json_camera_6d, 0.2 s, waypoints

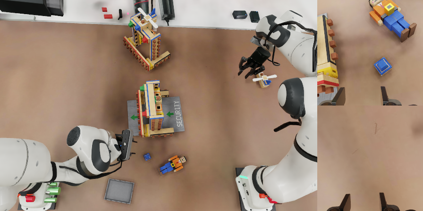R 477 -173 1132, -32 60 74, 92 37 11, 44. L -122 205 978, 47 27 84, -15 96 -23, 52. Camera 1117, 4 -35 -93
{"right": {"position": [0.477, -0.173, 1.132], "rotation": [0.209, -0.713, 0.669, 0.923, 0.370, 0.106], "gripper": 0.044}, "left": {"position": [-0.122, 0.205, 0.978], "rotation": [0.871, 0.016, -0.490, -0.146, 0.963, -0.227], "gripper": 0.052}}

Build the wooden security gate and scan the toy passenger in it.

{"right": {"position": [0.503, -0.184, 1.144], "rotation": [0.145, -0.740, 0.657, 0.956, 0.277, 0.101], "gripper": 0.045}, "left": {"position": [-0.118, 0.207, 0.982], "rotation": [0.879, 0.117, -0.462, -0.232, 0.952, -0.200], "gripper": 0.052}}
